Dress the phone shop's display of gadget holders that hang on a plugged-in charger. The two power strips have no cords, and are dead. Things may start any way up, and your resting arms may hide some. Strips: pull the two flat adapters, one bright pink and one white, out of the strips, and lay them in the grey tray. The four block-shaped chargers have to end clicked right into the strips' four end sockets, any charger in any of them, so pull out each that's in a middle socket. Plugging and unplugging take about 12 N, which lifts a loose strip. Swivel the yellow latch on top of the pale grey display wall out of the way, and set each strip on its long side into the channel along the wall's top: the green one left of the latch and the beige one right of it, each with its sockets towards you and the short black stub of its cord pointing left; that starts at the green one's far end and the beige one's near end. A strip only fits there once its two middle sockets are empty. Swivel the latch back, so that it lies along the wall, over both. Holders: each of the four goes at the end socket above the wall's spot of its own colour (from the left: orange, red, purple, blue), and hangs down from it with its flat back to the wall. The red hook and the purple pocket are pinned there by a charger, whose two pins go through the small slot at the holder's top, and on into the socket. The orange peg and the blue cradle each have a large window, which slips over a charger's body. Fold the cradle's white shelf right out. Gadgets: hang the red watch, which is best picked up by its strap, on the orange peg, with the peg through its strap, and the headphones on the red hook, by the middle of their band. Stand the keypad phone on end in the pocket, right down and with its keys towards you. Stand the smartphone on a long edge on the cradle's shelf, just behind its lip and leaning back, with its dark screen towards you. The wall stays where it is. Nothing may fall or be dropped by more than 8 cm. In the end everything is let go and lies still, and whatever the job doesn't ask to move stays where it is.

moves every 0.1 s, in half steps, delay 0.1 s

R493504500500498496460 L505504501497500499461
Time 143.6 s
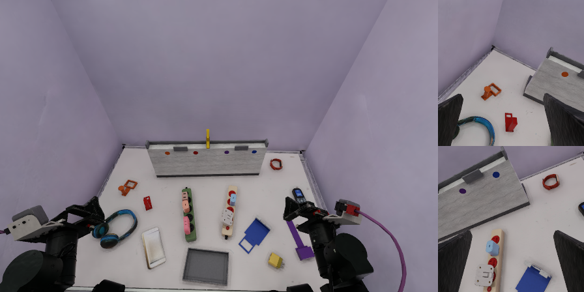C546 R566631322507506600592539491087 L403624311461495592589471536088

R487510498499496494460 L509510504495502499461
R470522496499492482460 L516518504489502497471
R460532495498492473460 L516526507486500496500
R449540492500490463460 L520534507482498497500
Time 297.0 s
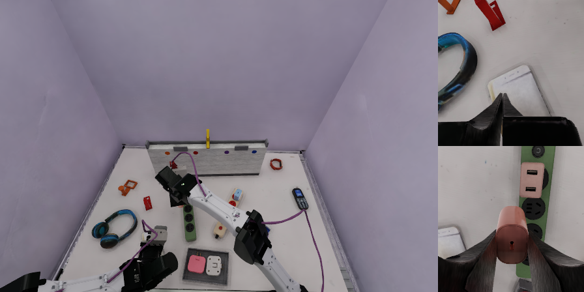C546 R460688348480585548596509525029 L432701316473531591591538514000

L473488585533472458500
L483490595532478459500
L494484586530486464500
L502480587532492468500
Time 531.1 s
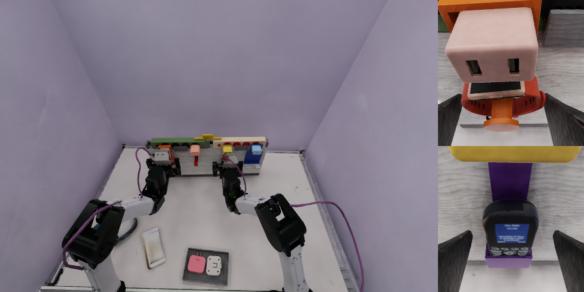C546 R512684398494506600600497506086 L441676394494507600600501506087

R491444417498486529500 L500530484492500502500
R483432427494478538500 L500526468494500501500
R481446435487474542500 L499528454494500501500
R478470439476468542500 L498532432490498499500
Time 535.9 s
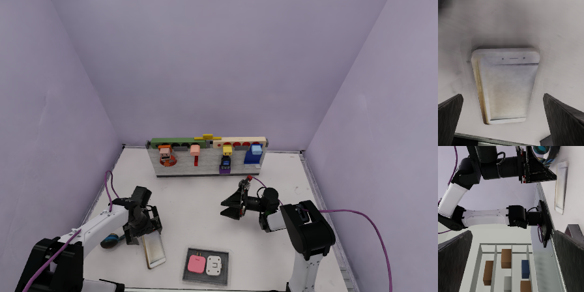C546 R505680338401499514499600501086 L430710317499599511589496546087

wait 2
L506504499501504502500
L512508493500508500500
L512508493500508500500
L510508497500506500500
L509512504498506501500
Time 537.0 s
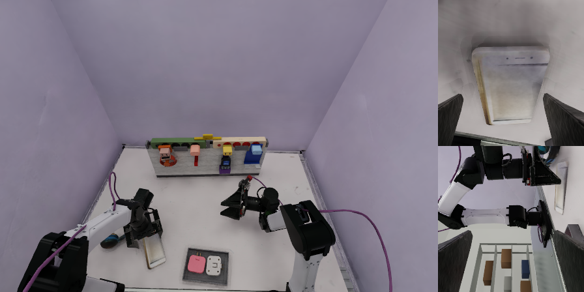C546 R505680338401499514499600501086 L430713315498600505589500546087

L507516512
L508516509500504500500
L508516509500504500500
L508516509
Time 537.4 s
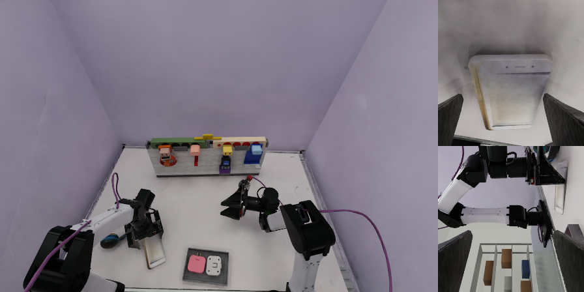C546 R505680338401499514499600500086 L430716315498600502589501546087

L508512509
L508508509
L507506508
L505506509
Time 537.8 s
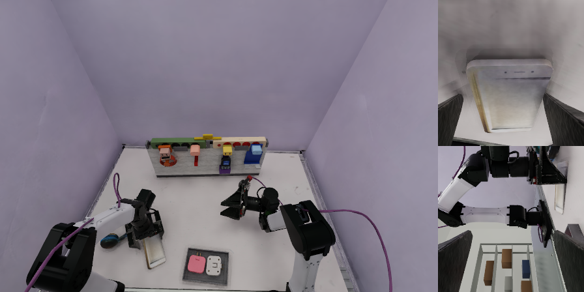C546 R505680338401500514500600500086 L430717315498600502589501545087

L505506509
L505506509
L504504507
L503504505
L503504505
L502504503
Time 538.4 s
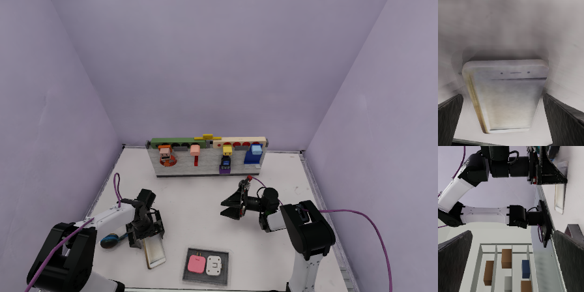C546 R505680338401500514500600500086 L431717315499600502589500545087

L502504503
L499504503
L499504503
L499504503499502503460
L499504503499502503460
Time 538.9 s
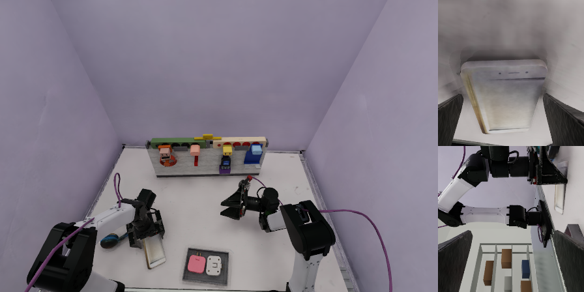C546 R505680338401500514500600500086 L431717316499600503589499545082

L497504502500500504460
L493504500500500504460
L493504500499500505460
L493504500499500505460
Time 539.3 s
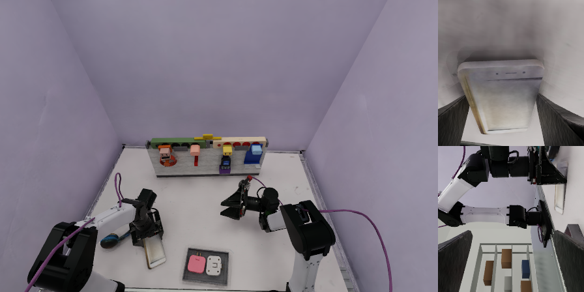C546 R505680338401500514500600500086 L432717316500600503590499544072

L495504499
L493504500
L493504500
L493504500
L493504500
L493504500
L493504500
L493502500
L494492501502500503490
L494482501506500503490
L499460503513500499490
L504440507522500494490
L516422516528502484490
L528414521529504474490
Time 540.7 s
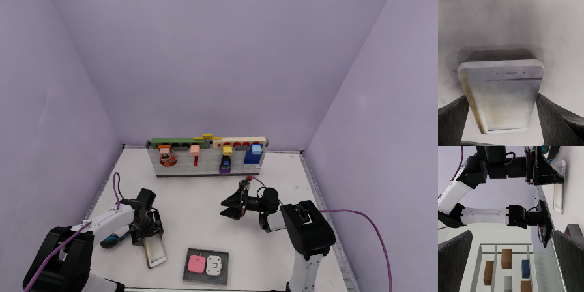C546 R505680338401500514500600500086 L432714317501600509590495544072

L543426519522506462490
L559438522517510453490
L568442530516512444490
L575440542519514441490
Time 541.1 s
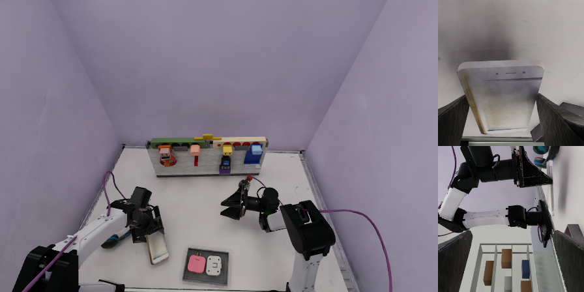C546 R505680338401500514500600500086 L437707318514598516589480540072

L580436551521514437490
L583432556525514435490
L584432558525514435490
L583428560526514432490
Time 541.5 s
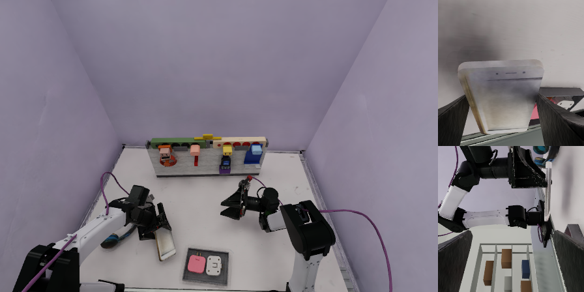C546 R505680338401500514500600500086 L446704321537591519584458535072

L585426559526516432490
L584424558525516430490
L584420558525514430490
L583416556526514429490
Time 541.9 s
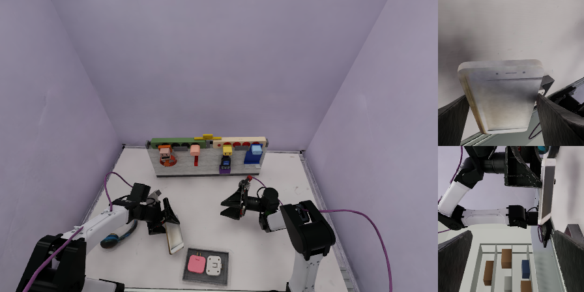C546 R505680338401500514500600500086 L456701327559578521573437528072

L584416553525514428490
L584416549525516428490
L581418541523518427490
L580416535524520429490
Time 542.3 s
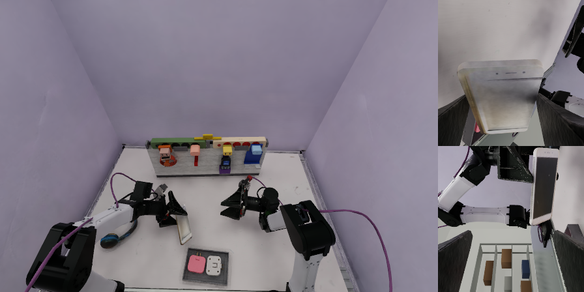C546 R505680338401500514500600500086 L465697335577558525554419521072

L579412533524520429490
L576406535526520429490
L575404533528522428490
L568402530529522430490
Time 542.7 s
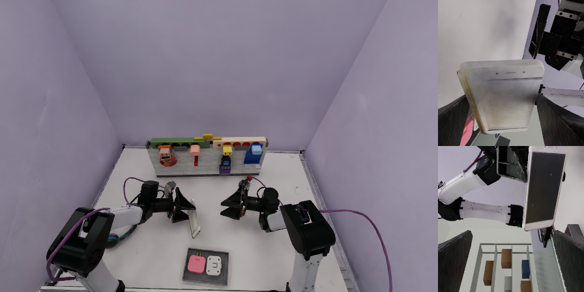C546 R505680338401500514500600501086 L476694340591535524532406516072

L548408519528518445490
L541408511529518453490
L537408509528516461490
L536416510527514466490
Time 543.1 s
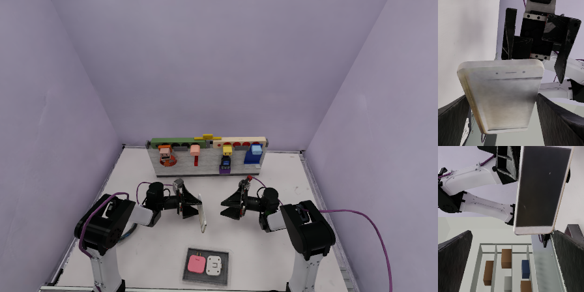C546 R505680338401500514500600501086 L484691344597513522511401512072

L529426511523512473490
L523430512524510477490
L518434511522508483490
L518440511521506484490
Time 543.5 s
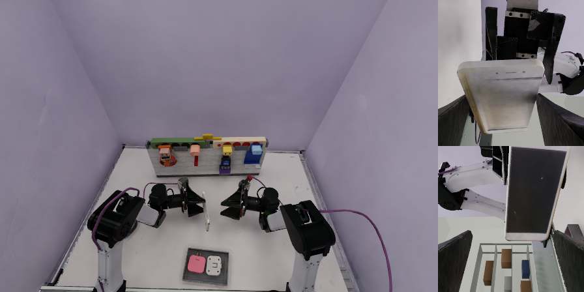C546 R505680338401500514500600501086 L489687345598503519501400508072

L519446510520506486490
L518450511518504487490
L516454512517504490490
L515452514517502490490
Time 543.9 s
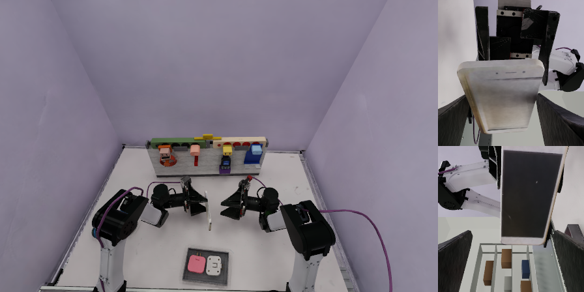C546 R505680338401500514500600501086 L491686344599499517498400507072

L511456515516500491490
L508458514516500491490
L505460513515500494490
L502460515515500494490
